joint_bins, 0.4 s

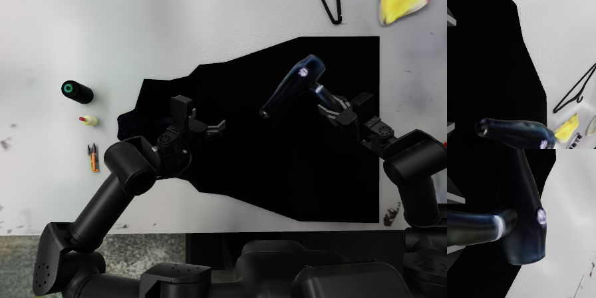R joints -4 -43 9 -132 -35 70 10, 434 -202 180, 58 38 -73, 62 -78 9, 44. L joints 8 60 -5 -130 91 44 20, 383 174 195, 53 -54 -66, -36 -84 39, 97. Camera 287 202 968, 0 -9 -100, 2 -100 9

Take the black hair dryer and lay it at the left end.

96 133 163 135 134 132 136 0 104 111 107 135 116 132 122 250
